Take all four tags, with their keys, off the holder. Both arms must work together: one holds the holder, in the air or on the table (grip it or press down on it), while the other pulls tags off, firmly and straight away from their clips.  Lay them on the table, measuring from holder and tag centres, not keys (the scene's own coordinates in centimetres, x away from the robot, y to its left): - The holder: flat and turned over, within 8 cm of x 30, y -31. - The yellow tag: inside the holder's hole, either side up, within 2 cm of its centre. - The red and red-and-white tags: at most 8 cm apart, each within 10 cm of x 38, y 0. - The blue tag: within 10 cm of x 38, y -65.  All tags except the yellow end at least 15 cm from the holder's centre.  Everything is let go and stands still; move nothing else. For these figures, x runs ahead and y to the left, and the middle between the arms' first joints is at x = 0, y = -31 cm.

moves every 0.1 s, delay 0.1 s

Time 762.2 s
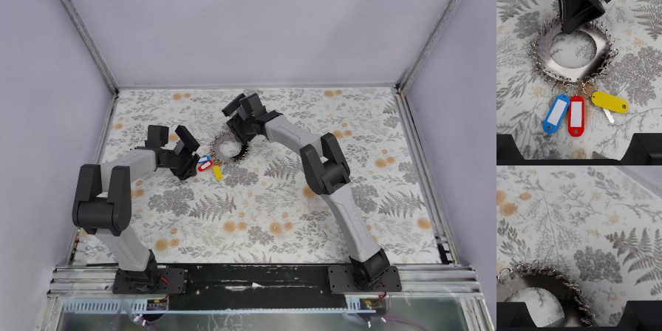C560 R490743420446574541563502578029 L451738382554573541560500420038

hold
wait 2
L506505502
L510511504499500500500
L509511502
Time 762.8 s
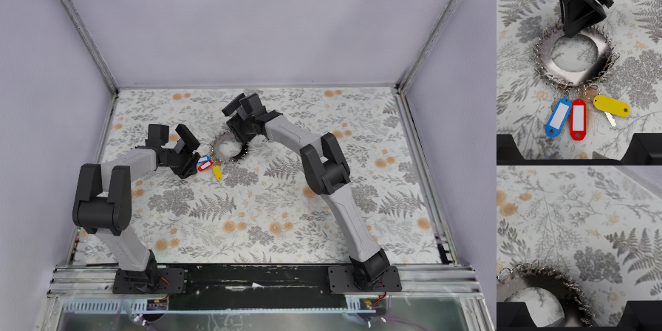C560 R490743420446574541563502578029 L452739383555572542560501420038

L508512501
L506509504
L505508504
L505506503500499501500
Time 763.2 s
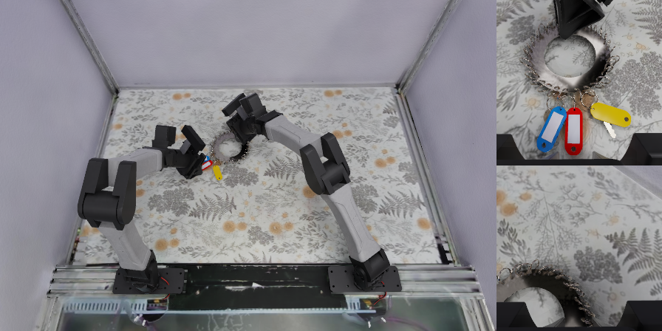C560 R490743420446574541563502578029 L455743383555573540559499419038

L505503504
L506502504501499500500
L506502504501499499500
L506503504
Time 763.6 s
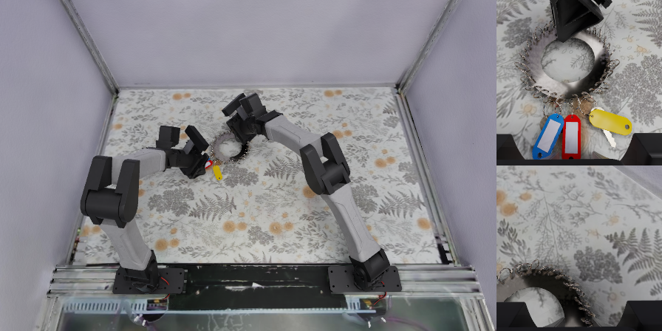C560 R490743420446574541563502578029 L458743385556572542559500419038

L505503503500499499500
L503503501
hold
hold
